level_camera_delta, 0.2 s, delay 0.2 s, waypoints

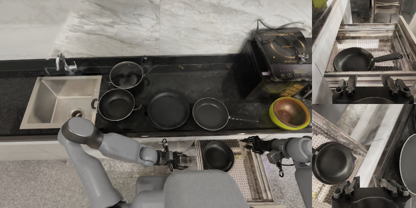R 455 949 248, -34 88 32, -48 -46 75, 29. L 174 1068 171, 77 64 1, 2 -1 -100, 51. Camera 1447, -1 89 46, 100 1 0

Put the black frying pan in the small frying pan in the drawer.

R496492514499502500499 L500500500500500500501
